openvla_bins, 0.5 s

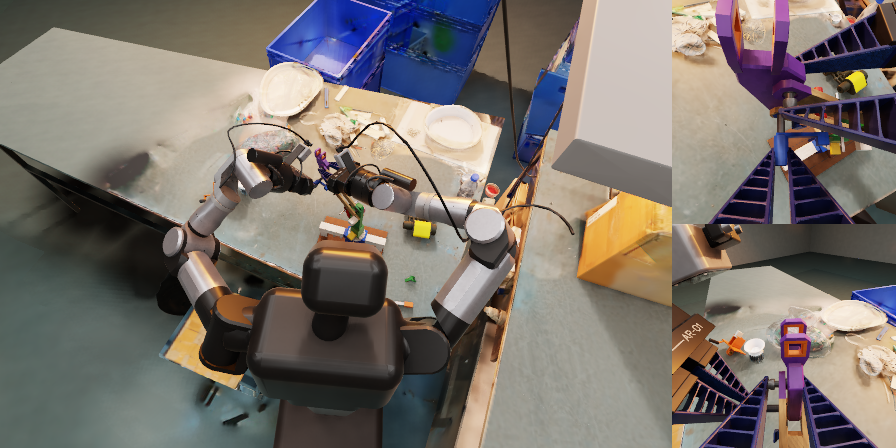R -37 -177 1122, -70 -44 56, 68 -64 36, 33. L -70 -127 1148, 55 -3 83, 72 52 -46, 14. Camera 1221, 1 -49 -87

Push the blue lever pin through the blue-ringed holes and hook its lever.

128 128 128 128 128 128 0 133 124 130 128 128 128 0
